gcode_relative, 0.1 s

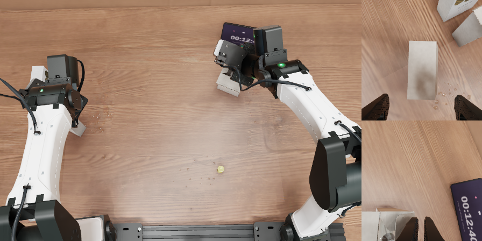R 465 -101 135, 55 40 -74, 83 -38 41, 7. L 308 349 156, 22 41 -89, 89 -46 0, 60. Camera 31 36 905, 32 1 -95, -1 -100 -1

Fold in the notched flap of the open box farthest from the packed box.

T1 G91 G1 X-0.5 Y0.2 Z-4.5 A-0.1 B0.5 C-0.2 S0.0
T2 G91 G1 X0.0 Y0.0 Z0.0 A0.0 B0.0 C0.0 S58.4
